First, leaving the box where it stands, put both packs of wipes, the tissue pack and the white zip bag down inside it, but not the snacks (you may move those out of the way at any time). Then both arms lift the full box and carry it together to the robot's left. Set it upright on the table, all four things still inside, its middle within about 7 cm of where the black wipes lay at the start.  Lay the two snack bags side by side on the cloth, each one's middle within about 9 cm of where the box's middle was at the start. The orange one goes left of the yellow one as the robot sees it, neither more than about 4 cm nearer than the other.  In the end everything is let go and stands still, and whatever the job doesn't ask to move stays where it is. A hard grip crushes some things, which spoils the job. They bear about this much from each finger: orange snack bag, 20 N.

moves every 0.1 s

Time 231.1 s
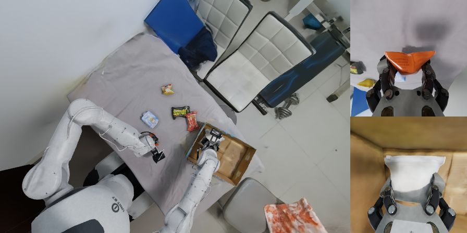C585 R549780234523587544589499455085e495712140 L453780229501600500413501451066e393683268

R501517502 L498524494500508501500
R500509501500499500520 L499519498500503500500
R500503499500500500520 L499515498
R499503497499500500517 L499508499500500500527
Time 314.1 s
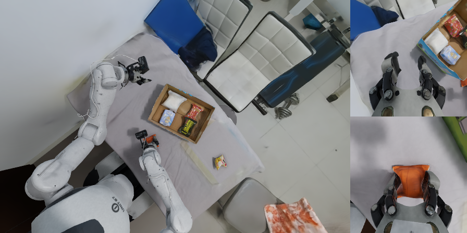C585 R450788231485592537592500539066e496709143 L454741327567571522532499405047e386721245

R500500500500500499488
R500492500500500499488
R500483500500499500494
R501465501501500500494
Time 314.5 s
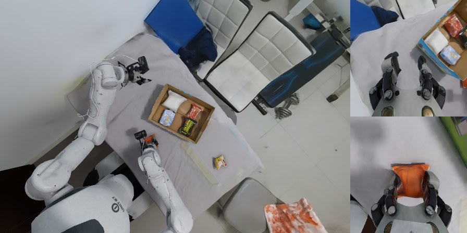C585 R449783231485592536592499539065e497707143 L454741327567571522532499405047e386721245

R502452502501500500494
R500456503501500500504
R501466503
R501483501
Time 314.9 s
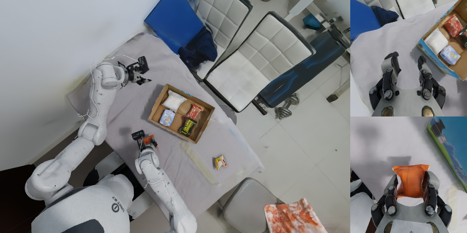C585 R449770231485592536592499539065e501702143 L454741327567571522532499405047e386721245

R502492502
R502499500
hold
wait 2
R505491500
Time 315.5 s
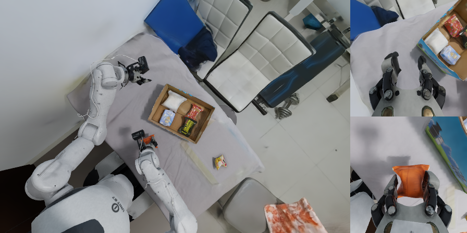C585 R450768231485592537592499539065e502701143 L454741327567571522532499405047e386721245

R510483500500502500500
R518471500501505500500
R524464499501506500500
R528467500501505500500
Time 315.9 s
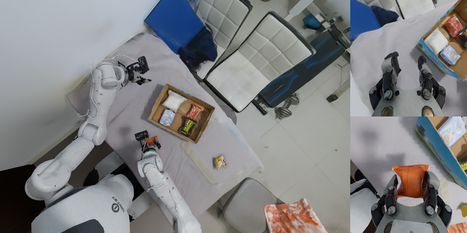C585 R456759230487592537594499534065e505697141 L454741327567571522532499405047e386721245

R530475500501505500500
R532486498500505500500
R534492498500505500500
R536496497500505500500
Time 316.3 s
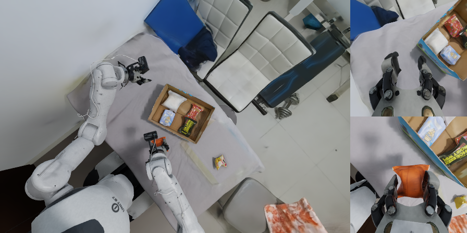C585 R470752229490592538596499527065e510693135 L454741327567571522532499405047e386721245

R537499498500505500500e510491486
R536500498500505500500e509491487
R537500498500505499500
R537500497500505499500
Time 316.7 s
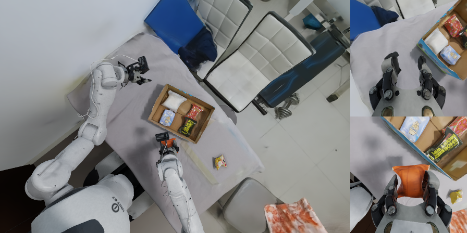C585 R482751228492592539598499522065e512691130 L454741327567571522532499405047e386721245

R537500498501505500500
R536500498501505500500
R537500498500505500500
R536499498500505500500
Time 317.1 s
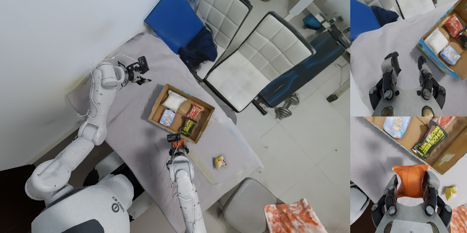C585 R498752226495592539599499515065e514690125 L454741327567571522532499405047e386721245

R537499499501505500500
R536499498501505500500
R536500498500505500500
R537499498500505500500
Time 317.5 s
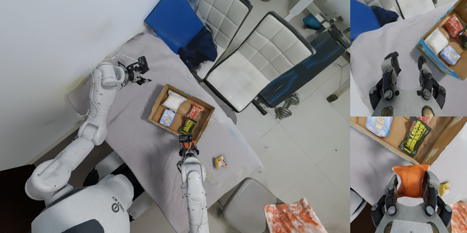C585 R511752225497592539600499509065e515689123 L454741327567571522532499405047e386721245

R537499498500505500500
R537499498501505500500
R536500498501505500500
R536500498500505500500
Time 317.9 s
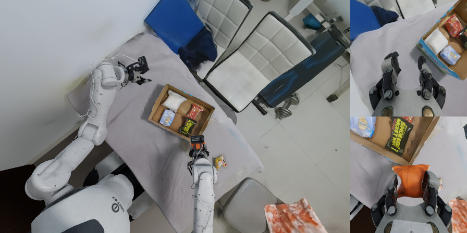C585 R526752224500592540600499503065e516688122 L454741327567571522532499405047e386721245

R536499498500505500500
R535502499501506500500
R535506499501506500500
R530515498500506500500
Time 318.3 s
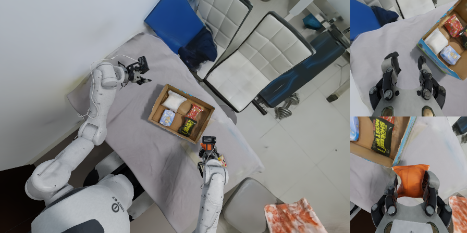C585 R539753223503591540600499495065e515688123 L454741327567571522532499405047e386721245

R526522498500506500500
R516531498499505500500
R511535498499505500500
R505537499500504500500
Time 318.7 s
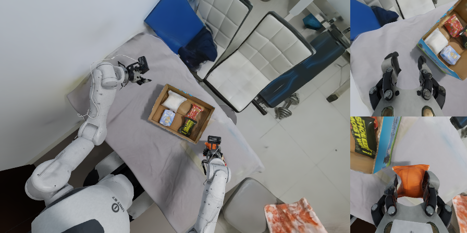C585 R546762222505591540599499489065e514691126 L454741327567571522532499405047e386721245

R505537499500505500500
R503538498499505501500
R503538499499504501500
R502533499499503500500
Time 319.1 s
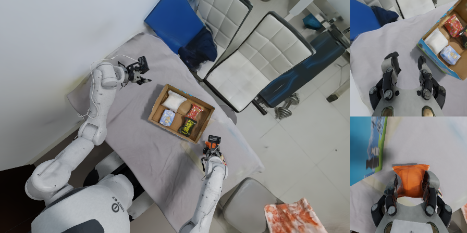C585 R548778222508591540598499482065e510697131 L454741327567571522532499405047e386721245

R501529499
R500523499
R500519499
R499510499500501500526
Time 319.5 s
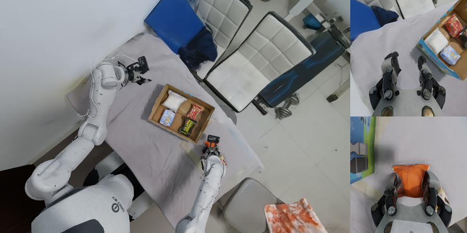C585 R548786222508592539598499481068e507700134 L454741327567571522532499405047e386721245

R499504500500501500526
R499501500500500500519
hold
R499493500
